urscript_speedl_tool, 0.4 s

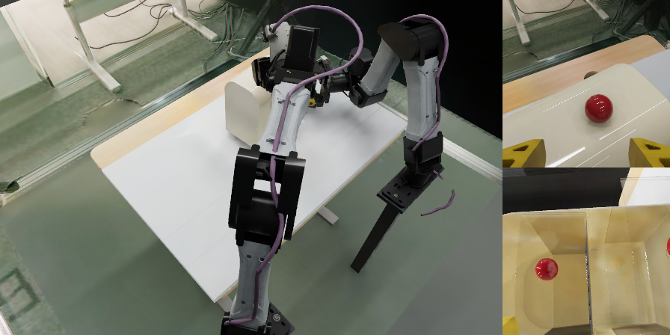R 148 712 837, -99 1 -13, 1 100 -2, 78. L 45 538 707, -28 44 86, 95 1 31, 43. Camera 816, 0 80 60, 100 0 0

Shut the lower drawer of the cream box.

speedl(in_tool([-0.052, 0.000, 0.063, 0.01, -0.21, 0.00]), a=5) # right
rq_move(44) # right
speedl(in_tool([0.000, 0.000, 0.000, 0.00, 0.00, 0.00]), a=5) # left
rq_move(139) # left
